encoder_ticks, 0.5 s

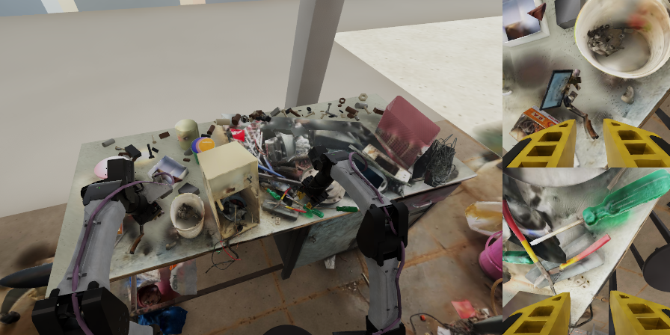R joints 12 129 120 -75 -13 68, 440 -176 108, 4 25 -97, -81 -55 -18, 32. L joints 10 88 85 -62 7 53, 356 354 209, 43 -4 -90, -64 -72 -27, 22. Camera -61 63 856, 67 -4 -74, -4 -100 2
2184,3513,3409,1191,1895,2817,32,2160,3049,3010,1346,2124,2651,22

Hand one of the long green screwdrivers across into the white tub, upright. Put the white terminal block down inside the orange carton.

2135,3458,3351,1210,1940,2853,38,2034,2952,2957,1339,2070,2446,20
